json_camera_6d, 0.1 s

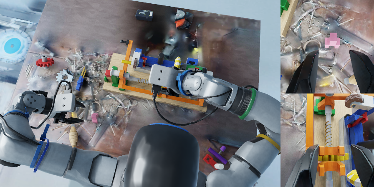R 56 -39 763, -53 -11 84, 23 -97 2, 43. L -182 62 806, 72 23 66, -1 95 -32, 41. Camera 859, 0 -31 -95
{"right": {"position": [0.056, -0.039, 0.763], "rotation": [-0.814, -0.202, -0.545, 0.229, -0.973, 0.018], "gripper": 0.043}, "left": {"position": [-0.182, 0.062, 0.806], "rotation": [0.698, -0.225, -0.680, -0.010, 0.946, -0.323], "gripper": 0.041}}

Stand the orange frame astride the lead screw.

{"right": {"position": [0.057, -0.034, 0.756], "rotation": [-0.809, -0.197, -0.554, 0.216, -0.976, 0.031], "gripper": 0.043}, "left": {"position": [-0.175, 0.064, 0.813], "rotation": [0.701, -0.215, -0.680, -0.015, 0.949, -0.315], "gripper": 0.041}}
